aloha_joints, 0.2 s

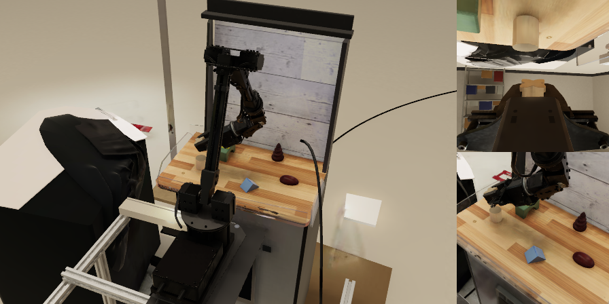R joints 1 24 29 61 74 35, 262 131 84, -21 83 -52, -97 -26 -1, 24. Camera -589 -269 723, 76 29 -58, 36 -93 0
[0.017, 0.418, 0.513, 1.065, 1.295, 0.617, 0.43]

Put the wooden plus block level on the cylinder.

[-0.060, 0.476, 0.686, 1.441, 1.305, 0.412, 0.24]
